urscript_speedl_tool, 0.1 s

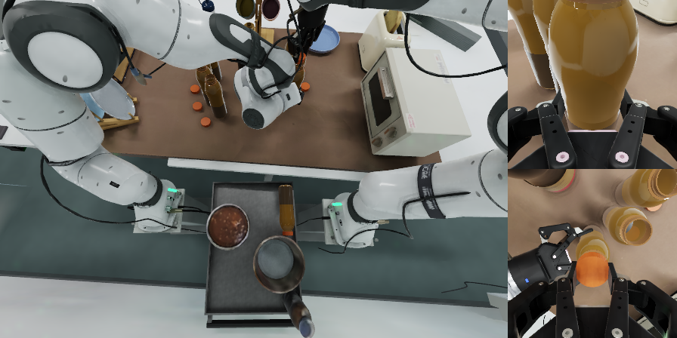R 158 468 565, 0 100 1, 76 -1 65, 41. L 162 612 563, 48 45 75, 84 0 -54, 60. Camera 702, 0 95 32, 100 0 0

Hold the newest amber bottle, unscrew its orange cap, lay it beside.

speedl(in_tool([-0.004, -0.001, 0.002, 0.00, 0.00, 0.00]), a=5) # right
rq_move(253) # right
speedl(in_tool([0.000, 0.000, 0.000, 0.00, 0.00, 0.00]), a=5) # left
rq_move(198) # left
